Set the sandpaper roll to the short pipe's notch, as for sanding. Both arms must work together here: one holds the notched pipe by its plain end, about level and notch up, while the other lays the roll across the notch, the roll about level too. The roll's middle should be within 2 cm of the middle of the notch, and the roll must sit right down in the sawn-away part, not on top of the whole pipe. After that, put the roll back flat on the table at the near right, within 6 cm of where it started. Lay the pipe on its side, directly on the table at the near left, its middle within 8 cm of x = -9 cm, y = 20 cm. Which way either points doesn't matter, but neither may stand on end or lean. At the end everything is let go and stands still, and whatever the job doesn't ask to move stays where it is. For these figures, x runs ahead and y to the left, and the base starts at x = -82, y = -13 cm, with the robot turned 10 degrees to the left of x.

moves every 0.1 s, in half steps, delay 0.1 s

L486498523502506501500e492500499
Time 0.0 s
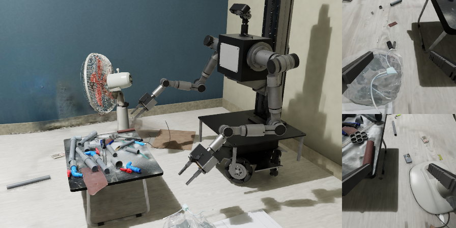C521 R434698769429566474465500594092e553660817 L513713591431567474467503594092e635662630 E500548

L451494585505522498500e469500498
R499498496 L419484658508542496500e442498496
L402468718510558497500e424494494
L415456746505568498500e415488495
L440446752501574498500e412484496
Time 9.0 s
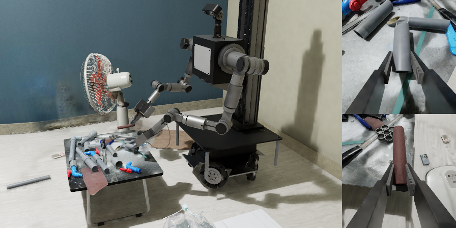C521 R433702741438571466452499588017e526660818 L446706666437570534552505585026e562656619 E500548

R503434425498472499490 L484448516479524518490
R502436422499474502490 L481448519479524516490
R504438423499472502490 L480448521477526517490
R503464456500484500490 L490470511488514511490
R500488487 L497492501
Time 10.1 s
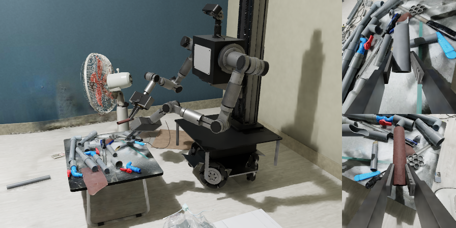C521 R434685720449571452431500573017e510659811 L442692670434566535567531567026e556653614 E500548

R502498471 L499498502497500501490
R502498471
R502500482
R502500482
R502498475
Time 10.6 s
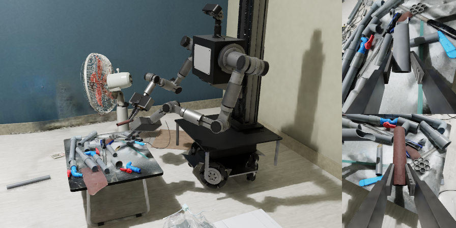C521 R434685714449571452431500573017e509659805 L441692670434567534567532567026e556653614 E500548

R504498472 L498500499497502501490
R502498471
R502498471
R502498482
R503500480
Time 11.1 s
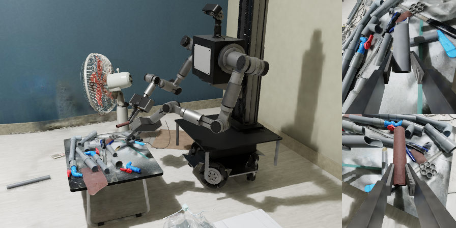C521 R435685707449571452431500573017e509659799 L442693670434567534567532567026e556653614 E500548

R502500475
R504498472
R502498471 L500498500499502502490
R502498471
R502498482
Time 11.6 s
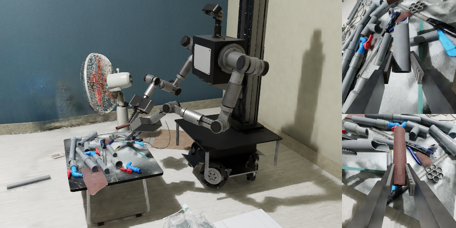C521 R436685700449571452431500573017e508659793 L442693670434567534568532566026e556653614 E500548

R502500484
R501500479
R502500477 L500500500497502501490e503502510
R503500480 Le503502510
R502500482
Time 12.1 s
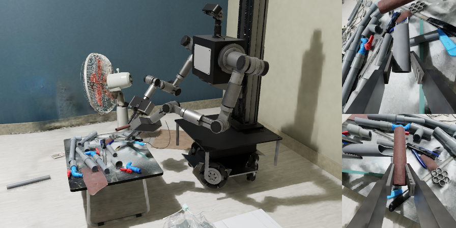C521 R436686695449571452431500573017e508658789 L441693670434567534568534565026e556653614 E500548

R502500484
R500500487
R501502490
R501506492
R501506492
